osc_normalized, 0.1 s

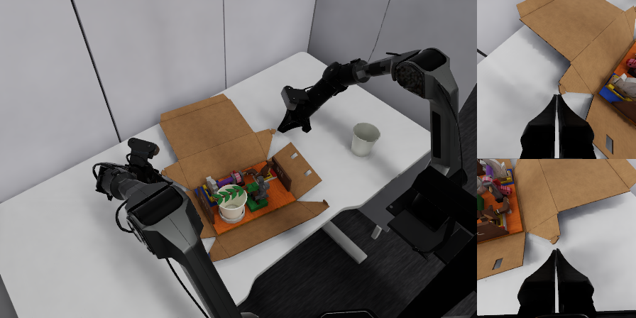R 434 -187 51, 28 58 -77, 89 -46 -2, 0. L 506 205 48, 32 -55 -77, -85 -53 2, 0. Camera -128 424 879, 51 -40 -76, -62 -79 0

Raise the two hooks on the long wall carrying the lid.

[-0.001, 0.023, 0.013, 0.000, 0.000, 0.000, 1.00, -0.009, -0.016, 0.010, 0.000, 0.000, 0.000, 1.00]
